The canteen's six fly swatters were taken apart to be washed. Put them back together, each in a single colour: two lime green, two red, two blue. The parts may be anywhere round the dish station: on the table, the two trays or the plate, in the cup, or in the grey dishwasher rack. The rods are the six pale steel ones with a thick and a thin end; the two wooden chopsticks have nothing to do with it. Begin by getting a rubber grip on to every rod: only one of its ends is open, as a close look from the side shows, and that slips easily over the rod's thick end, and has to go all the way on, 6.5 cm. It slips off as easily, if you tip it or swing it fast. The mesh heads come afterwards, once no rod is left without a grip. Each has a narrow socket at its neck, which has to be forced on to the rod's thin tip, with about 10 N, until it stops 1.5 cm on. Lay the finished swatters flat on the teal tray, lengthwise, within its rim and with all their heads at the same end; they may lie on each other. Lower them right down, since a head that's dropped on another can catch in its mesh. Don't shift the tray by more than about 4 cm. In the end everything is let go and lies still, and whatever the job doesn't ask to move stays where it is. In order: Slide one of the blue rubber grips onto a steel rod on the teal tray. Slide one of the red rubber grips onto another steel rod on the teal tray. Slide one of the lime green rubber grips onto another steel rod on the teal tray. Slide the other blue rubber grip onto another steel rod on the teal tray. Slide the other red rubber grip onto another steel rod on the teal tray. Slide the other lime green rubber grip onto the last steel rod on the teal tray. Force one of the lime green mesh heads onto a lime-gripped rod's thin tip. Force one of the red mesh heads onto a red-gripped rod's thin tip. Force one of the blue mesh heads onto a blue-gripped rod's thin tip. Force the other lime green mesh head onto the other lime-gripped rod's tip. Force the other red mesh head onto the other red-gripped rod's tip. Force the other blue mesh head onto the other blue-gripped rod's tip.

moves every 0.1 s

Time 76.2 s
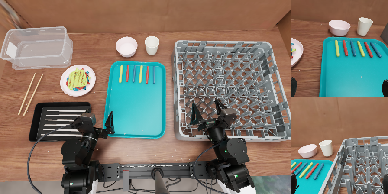C571 R559648297480504598597516519093 L457659292520525595598487483094

R494504506497501499460 L492503502495495496460
R487509513494501498460 L484506504489490492460
R483514518490502497460 L478506505485485489460
R486514519489505497477 L476498506486484488466
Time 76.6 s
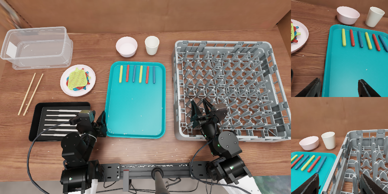C571 R553654300478514596597514520038 L453665293514538591597478495034

R488506519492506498489 L475492506488482488479
R488497521494506500500 L474494507488482488495
R487497521494506500500 L474494507488482488500
R484497522494505500500 L473495507487482488500
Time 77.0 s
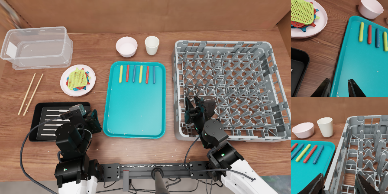C571 R548659306482528594598511516033 L445667294503554584593468517022

R483497522495505501500 L474494508487482488500
R483497523496505501500 L474494509488482488500
R482498523495505501500 L474494509488482489500
R481497523495505501500 L474494509488482489500
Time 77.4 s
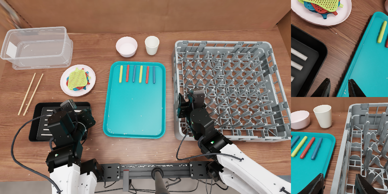C571 R542664312486539591599508512033 L438670295497570571583462541022

R480497523495505502500 L474494509488482489500
R480500522494505501500 L473494510488481489500
R480502522494504501500 L473494510488481490500
R479501523494504501500 L472495511488481490500
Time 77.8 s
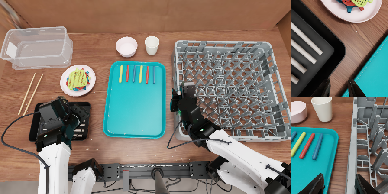C571 R536668318489548587599506509033 L431673297496584554568463563022

R479502523494504501500 L472494511489481491500
R478502523494504501500 L472496511488481491500
R478502523494504500500 L472497510488482491500
R477503523494504500500 L471497511488482491500
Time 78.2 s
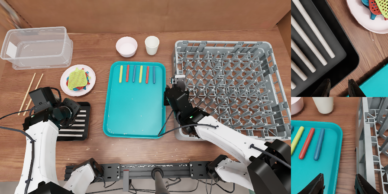C571 R530672325493558581600504506033 L424675298498593537551469580022

R477503523494504500500 L471498511488482491500
R477503523494504501500 L471498511487481491500
R477503523494504501500 L471499511487481491500
R476504523494504501500 L471500511487481491500
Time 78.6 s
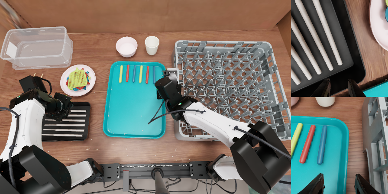C571 R525675331498567574600501503033 L416676300505598519533480592022

R476504522495503501500 L473500511488482492500
R477504519496502501500 L475500510490484494500
R480503516496502501500 L478499509492487495500
R485501511498502502500 L484498507495491498500
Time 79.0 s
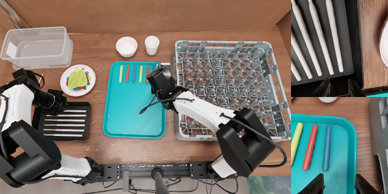C571 R520678336501572569600498500033 L411678302512599507518491598022

R486500510499501502500 L486499506496492498500
R486500509499501502500 L487498505496492498500
R485501510498501502500 L486499505496492498500
R486502509 L486500505496493498500
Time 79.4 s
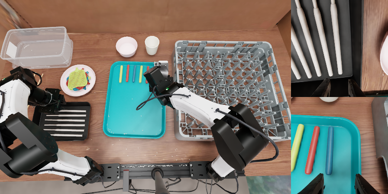C571 R518679338502574567600498499033 L408678303515599502511496599022

R486502509498501502500 L487499504496493498500
R486502508 L487500505496493498500
R487501508499501501500 L488499504497494498500
R489500506 L491499504499496499500
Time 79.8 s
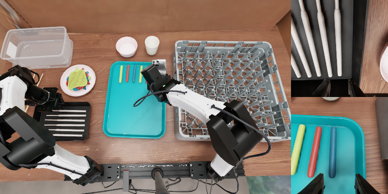C571 R517680339503576565600497499033 L406679303518598498507501600022

R491499504 L493498503500497500500
R492498503 L494498503
R492498503 L494498503
R492498504 L494497503
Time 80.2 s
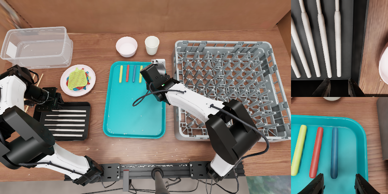C571 R516680340502576565600498499033 L405679304518598498506501600022

R494499503 L496498502
R498500502 L498500501
R499500501
hold
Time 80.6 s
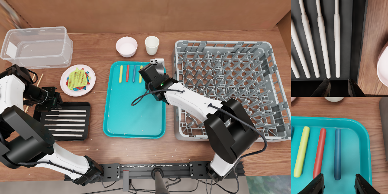C571 R515680340502576565600499498033 L405679304518598498504501600022

hold
hold
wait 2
R500508511 L500509500
R500516521 L501520499
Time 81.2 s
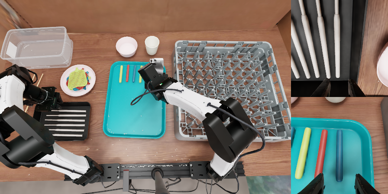C571 R513681342502575566600499498033 L404679305518598499504500600022

R501521527 L502527497
R504520526 L505529492
R505514524 L506526491497500498500
R503506516 L505518493
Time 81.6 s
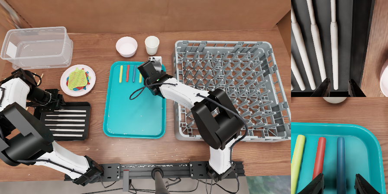C571 R513688349503576565600498497033 L404686304518598499504500600022

R502505513 L504516494
R501505513 L504515494
R502507514 L505516493
R504507512 L505515493
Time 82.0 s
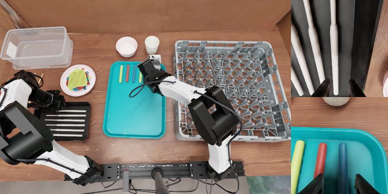C571 R513690352503576565600498497033 L404689304518598499504500600022

R504506511 L504514494
R503505511 L504514494
R503505512 L505514493
R503504510 L505513493
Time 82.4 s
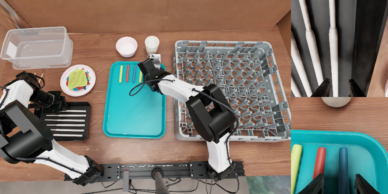C571 R512691354503576565600498497033 L404691304518598499504500600022

R503503508 L504511493
R503501506 L504509494
R503500505 L504508494
R504500505 L504507494
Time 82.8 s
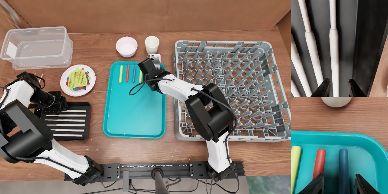C571 R512692355503576565600498498033 L404692304518598499504500600022

R504500505 L504507494
R503501504 L504507494
R502501501 L503506495
L502503497
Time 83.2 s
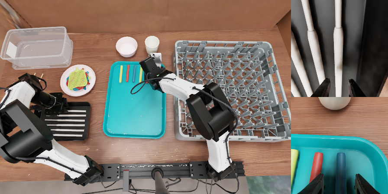C571 R513692356502576565600499499033 L405693303519598498504501600022

L501501498
L500501499
hold
hold
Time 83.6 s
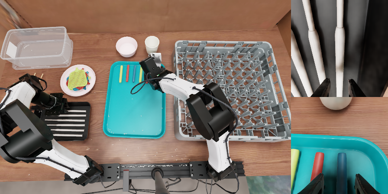C571 R513692356501576565600499499033 L406694303519598498504502600022

hold
R502506499 L500505499
R504510499 L500509499
R506513497 L500510498
R507518493497500499500 L501510498
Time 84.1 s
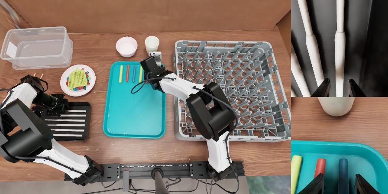C571 R513691358500574568600501499033 L406696302518598498504501600022

R506521492496500498500 L500509499
R505521492496500498500 L500509499
R504518492497500498500 L500506499
R504517492 L501507499
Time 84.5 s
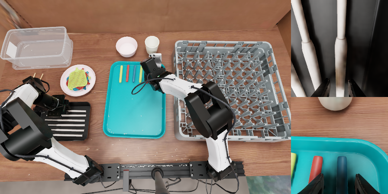C571 R513694357500574567600501499033 L406698302518598498504501600022

R504517492497500498500 L500507500
R505517492497500498500 L500506499
R505515492497500498500 L501505498
R504512492497500498500 L501505499
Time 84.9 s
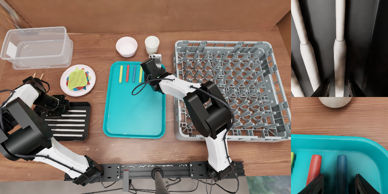C571 R513696357500574567600501499033 L405699303518598498504501600022

R504511492497500498500 L501505499
R504511493497500498500 L501505499
R504511493497500498500 L501505499
R504510493 L501505498
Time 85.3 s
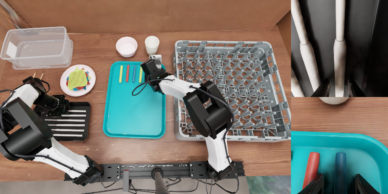C571 R514697356501575566600500499033 L405699303518598498504501600021

R503507495 L501505498
R501503497 L501505498
R501503497 L501505498
R501503497 L501505498
R501503497 L501505498
R501503497 L501505498
R501503497 L501505498
R501503498 L501505498
R501503498 L501505498
R501503498 L501505498
R501503498 L501505498
R502502498 L501505498
R502503498500500500486 L501505498500500500492
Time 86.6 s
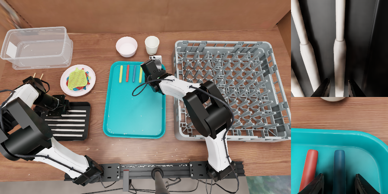C571 R514697356501575566600500499029 L405699303518598499504501600019

R501503498500500500486 L501505498500500500492
R500503498499500500475 L501505496498500500483
R500503498499500500481 L501506496498500500486
R499502499499500501488 L501506496498500500493
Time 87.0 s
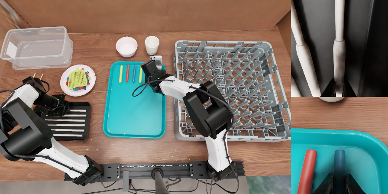C571 R514697356502575567600499498013 L405699303518598500504499600008

R499502499499500500488 L501506496498500500493
R496489505499500500488 L498494501498500500493
R494476511 L495481506
R494460508502499500490 L495467507
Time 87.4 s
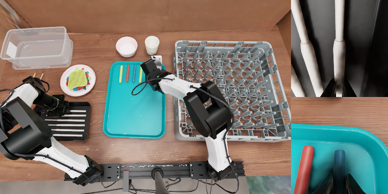C571 R515697355504578562600496498013 L406698302520598496504503600008

R493446505507498501490 L495455510
R493442500513495499490 L507453517506503503493
R494439496518493497490 L518453523509504503493
R491440496520491496490 L524454526510505503493
